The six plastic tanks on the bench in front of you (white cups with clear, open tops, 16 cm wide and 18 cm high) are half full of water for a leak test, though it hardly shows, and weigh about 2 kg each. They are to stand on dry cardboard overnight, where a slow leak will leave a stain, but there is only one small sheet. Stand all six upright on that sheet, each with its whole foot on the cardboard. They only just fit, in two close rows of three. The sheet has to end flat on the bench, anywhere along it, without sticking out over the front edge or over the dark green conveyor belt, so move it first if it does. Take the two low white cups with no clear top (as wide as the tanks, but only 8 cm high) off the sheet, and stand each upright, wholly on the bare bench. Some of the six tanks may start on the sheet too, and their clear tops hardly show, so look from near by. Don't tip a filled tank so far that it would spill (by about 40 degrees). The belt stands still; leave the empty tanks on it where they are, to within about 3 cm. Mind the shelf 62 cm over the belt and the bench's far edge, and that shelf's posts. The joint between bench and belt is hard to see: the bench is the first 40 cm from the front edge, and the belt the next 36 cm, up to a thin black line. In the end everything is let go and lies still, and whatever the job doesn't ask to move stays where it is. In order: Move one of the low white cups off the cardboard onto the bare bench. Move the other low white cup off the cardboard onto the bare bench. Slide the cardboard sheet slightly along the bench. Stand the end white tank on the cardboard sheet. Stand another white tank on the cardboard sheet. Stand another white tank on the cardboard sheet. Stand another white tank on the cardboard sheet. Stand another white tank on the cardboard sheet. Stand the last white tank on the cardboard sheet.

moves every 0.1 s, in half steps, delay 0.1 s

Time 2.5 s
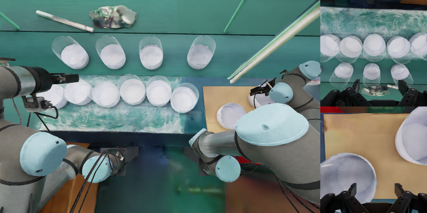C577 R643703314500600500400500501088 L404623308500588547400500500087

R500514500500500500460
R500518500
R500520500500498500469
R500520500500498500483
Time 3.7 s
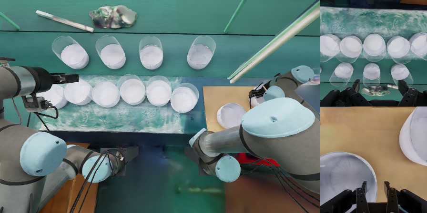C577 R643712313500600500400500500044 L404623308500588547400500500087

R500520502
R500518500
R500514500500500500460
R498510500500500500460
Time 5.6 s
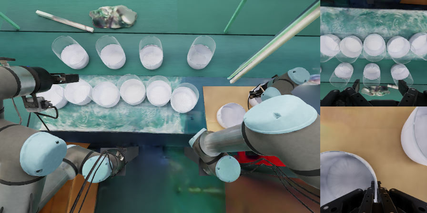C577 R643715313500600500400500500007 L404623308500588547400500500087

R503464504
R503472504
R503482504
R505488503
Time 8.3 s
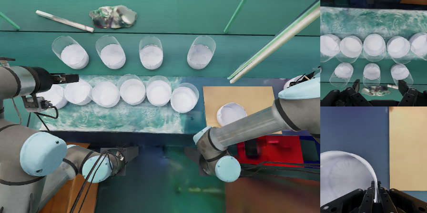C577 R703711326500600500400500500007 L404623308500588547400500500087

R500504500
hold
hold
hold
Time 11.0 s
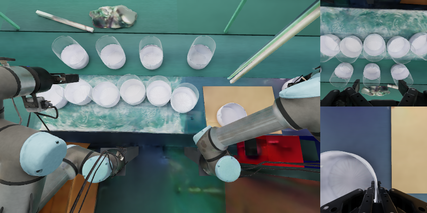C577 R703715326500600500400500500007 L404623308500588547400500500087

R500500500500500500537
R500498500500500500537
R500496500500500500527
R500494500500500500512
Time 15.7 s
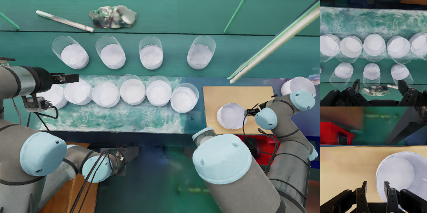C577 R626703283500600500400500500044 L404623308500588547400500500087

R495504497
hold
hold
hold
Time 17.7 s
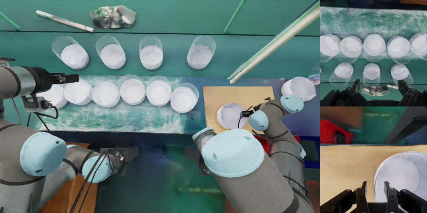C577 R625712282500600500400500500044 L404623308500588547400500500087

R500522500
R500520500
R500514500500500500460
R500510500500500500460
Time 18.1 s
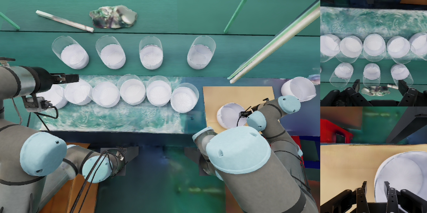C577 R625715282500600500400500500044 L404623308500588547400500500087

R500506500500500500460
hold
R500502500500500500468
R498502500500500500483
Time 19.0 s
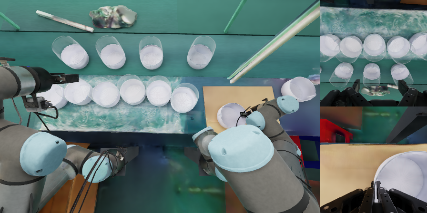C577 R625716282500600500400500500006 L404623308500588547400500500087

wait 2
R500488500
R500476500
R500464500
R502456502
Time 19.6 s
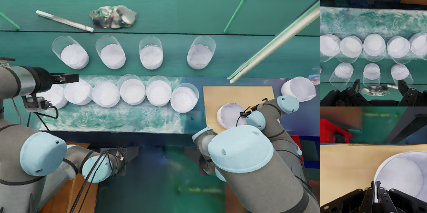C577 R625714282500600499400500500006 L404623308500588547400500500087

R502464502
R502474502
R502484502
R502490500
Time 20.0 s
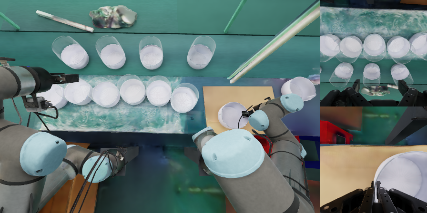C577 R625711282500600499400500500006 L404623308500588547400500500087

R502494500
hold
hold
hold
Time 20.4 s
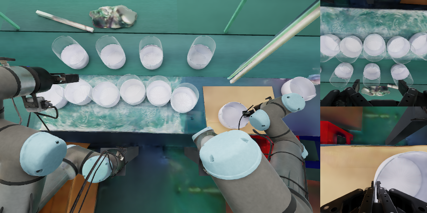C577 R625710282500600500400500500006 L404623308500588547400500500087

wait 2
R513498504500504500494
R551490510500516500494
R611478517500534500494
R684466521500552500494
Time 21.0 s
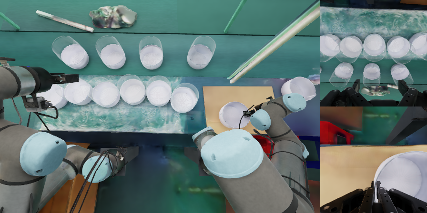C577 R629709283500600500400500503006 L404623308500588547400500500087

R752462515500572500494
R714470509500560500494
R758478494500572500494
R792488473500580500494
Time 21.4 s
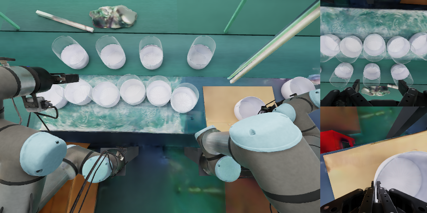C577 R655705285500600500404500529006 L404623308500588547400500500087

R739494473500566502494
R773506450500576502494
R699510456500556502494
R730522436500564500494
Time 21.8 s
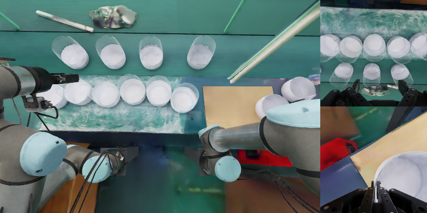C577 R687704281500600500418500557006 L404623308500588547400500500087

R746534415500570500494
R697530426500556500494
R699538414500558500494
R675540414500552500494
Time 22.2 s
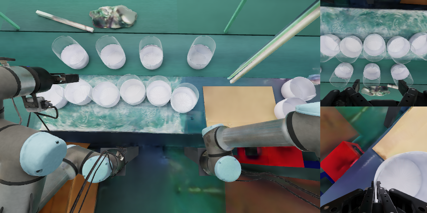C577 R713707272500600500435500576006 L404623308500588547400500500087

R642536425500544500494
R599526444500532500494
R559518466500520500494
R529510482500510500494
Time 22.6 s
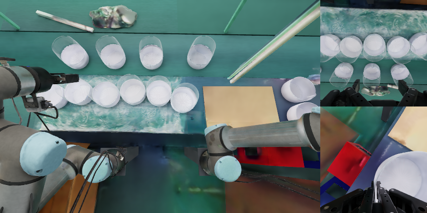C577 R729711264500600500448500586006 L404623308500588547400500500087

R513506491
R505502497
hold
hold
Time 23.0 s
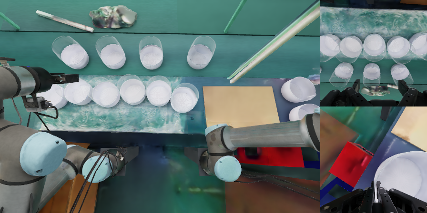C577 R731712263500600500450500587006 L404623308500588547400500500087

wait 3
R498504500
R498506500
R498508500
R498510500
R498512500
R498510500
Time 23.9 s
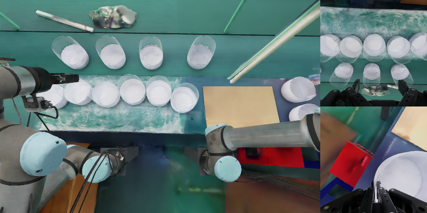C577 R731713263500600500450500587006 L404623308500588547400500500087

R498510500
R498510500
R498510500
R498510500
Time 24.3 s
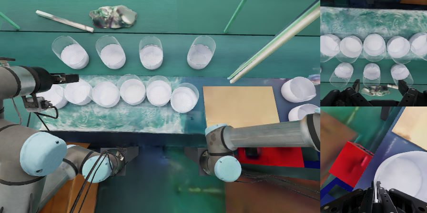C577 R731713263500600500450500587006 L404623308500588547400500500087

R498510500
R498510500
R498510500
R500510500
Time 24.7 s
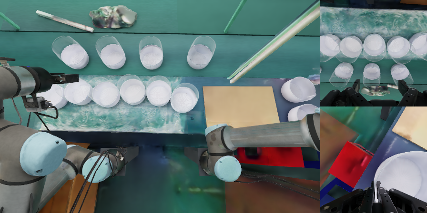C577 R731715263500600500450500587006 L404623308500588547400500500087

R500508500
R500506500
R498504500
hold
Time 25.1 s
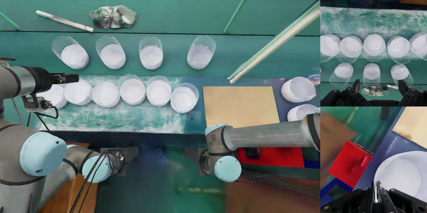C577 R731715263500600500450500587006 L404623308500588547400500500087

hold
hold
R500500500500500500538
R500498500500500500538
R500498500500500500538
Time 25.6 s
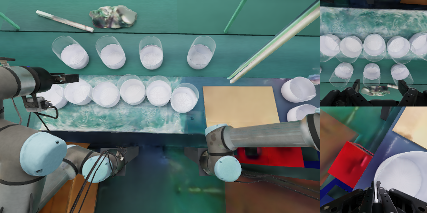C577 R731716263500600500450500587006 L404623308500588547400500500087

R500498500500500500538
R500496500500500500528
R500494500500500500513
R500482500
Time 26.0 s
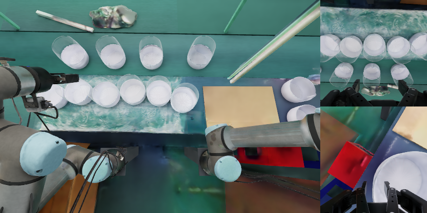C577 R731716263500600500450500587044 L404623308500588547400500500087

R502470502
R502458502
R502452502
R502450502
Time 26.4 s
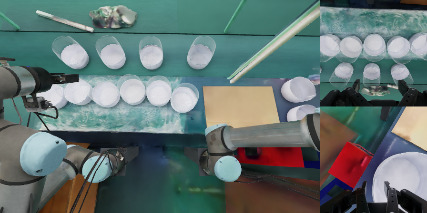C577 R731712263500600500450500587044 L404623308500588547400500500087

R502448502
R502448500
R502448500
R502446500
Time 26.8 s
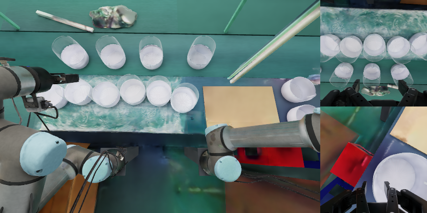C577 R731707263500600500450500587044 L404623308500588547400500500087

R502448500
R502458500
R502472500
R500482502
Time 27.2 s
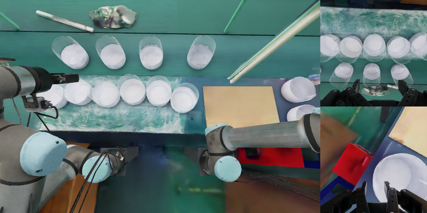C577 R731701263500600500450500587044 L404623308500588547400500500087

R500490500
R502494500
R502496500
R502496500
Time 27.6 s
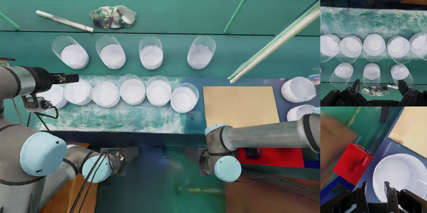C577 R731700263500600500450500587044 L404623308500588547400500500087

hold
hold
hold
hold
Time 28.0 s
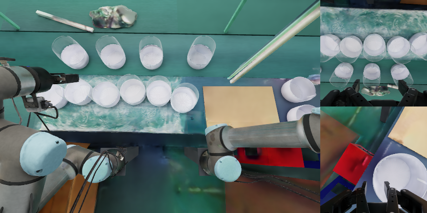C577 R731700263500600500450500587044 L404623308500588547400500500087

hold
R492500502
R474498503502504500500
R442496505502510502500
R403496507504516501500
R361496509506520501500
R321498511508526500500
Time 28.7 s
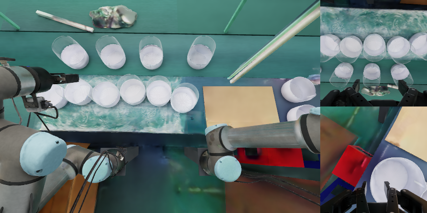C577 R725699263500600501453500588044 L404623308500588547400500500087

R286506510508530500500
R253516510508534500500
R231530508511538502500
R285528506509530502500
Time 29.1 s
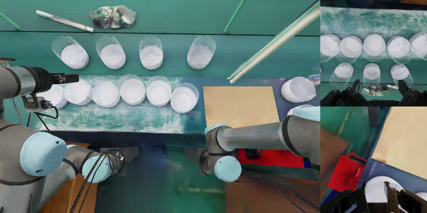C577 R697699264500600504466496594044 L404623308500588547400500500087

R274540504509530502500
R266552501509532502500
R245568501509534502500
R296558502507526503500
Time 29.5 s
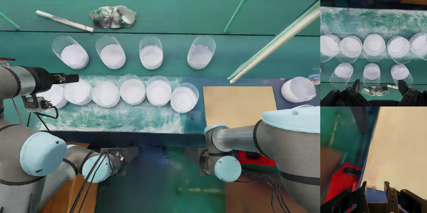C577 R669704265500600508479492597044 L404623308500588547400500500087

R294568500507528503500
R298574497507526505500
R298580497507526505500
R307582495507526505500
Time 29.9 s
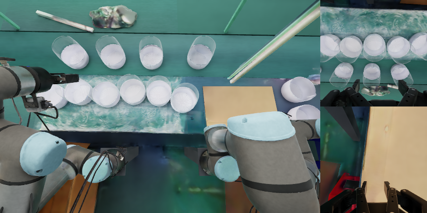C577 R644712264500599511490489599044 L404623308500588547400500500087

R334574496507522503500
R375558498505516503500
R418540498502510502500
R453524499502506502500
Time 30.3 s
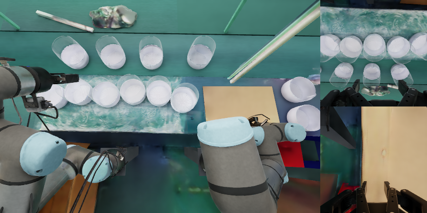C577 R626720264500599513499487599044 L404623308500588547400500500087

R475514499
R488508500
R492504502
R496504501
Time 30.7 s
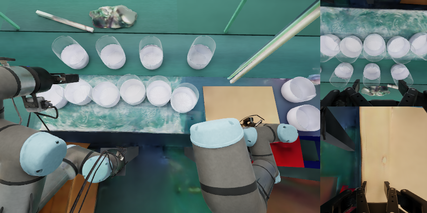C577 R623721264500599514500486599044 L404623308500588547400500500087

hold
hold
hold
hold
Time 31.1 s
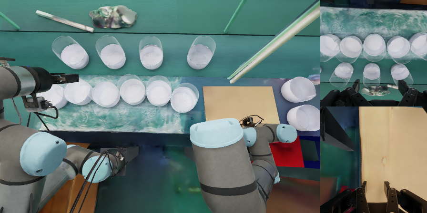C577 R623722264500599514501486599044 L404623308500588547400500500087

hold
R500504500500500500540
R500506500500500500540
R500510500500500500540
R500514500500500500540
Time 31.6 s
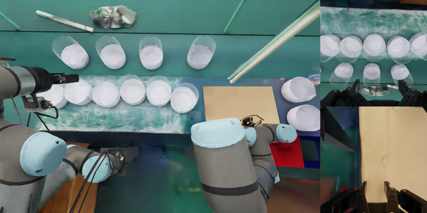C577 R623722264500599514501486599056 L404623308500588547400500500087

R500512500500500500532
R500512500500500500517
R500512500
R500510500
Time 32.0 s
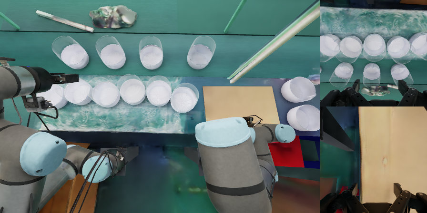C577 R623724264500599514501486599087 L404623308500588547400500500087

R500510500
R500510500
R500510500
R500510500
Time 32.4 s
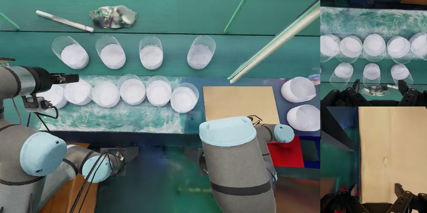C577 R623725264500599514501486599088 L404623308500588547400500500087

R500508500
R500508500
R500508500
R500508500
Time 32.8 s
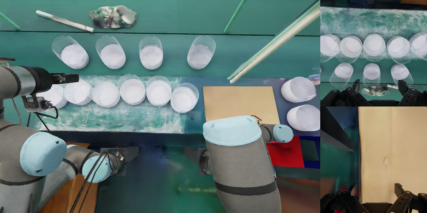C577 R623726264500599514501486599088 L404623308500588547400500500087

R500508500
R500508500
R500508500
R500508500
